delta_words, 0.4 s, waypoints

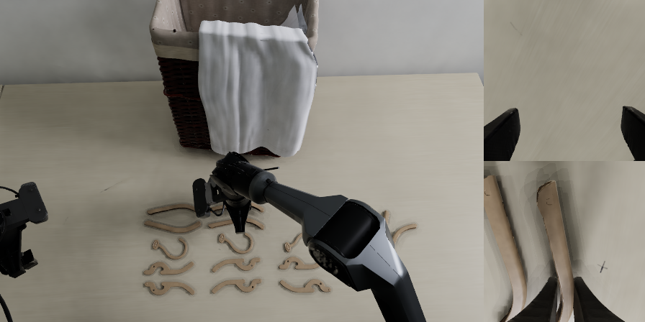R 3 833 337, 8 99 14, -7 -13 99, 12. L -424 732 207, -2 100 2, 54 2 -84, 80. Camera 855, 1 88 48, 100 -1 0

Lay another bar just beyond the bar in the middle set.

R down 7 ccw 1 open 13 L right 0 tipaway 0 open 1
